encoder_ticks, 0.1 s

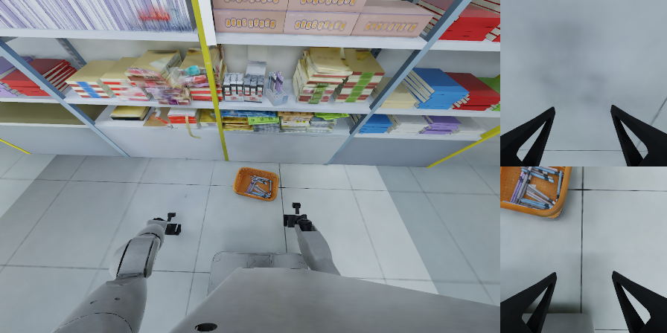R joints 20 -6 7 87 -12 -42 -8, 375 -212 198, 41 0 -91, 0 -100 0, 89. L joints 17 25 -4 -6 -4 22 27, 308 576 49, 0 0 -100, 0 -100 0, 89. Torso joints -611. Base. Camera 160 61 1153, 53 0 -85, 1 -100 1
2275,1976,2122,3041,1910,1569,1954,89,2239,2337,2005,1974,2005,2294,2352,89,-611,0,0,2048

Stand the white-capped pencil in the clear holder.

2275,1976,2122,3041,1910,1569,1954,89,2239,2337,2005,1974,2005,2294,2352,89,-611,8,5,2048
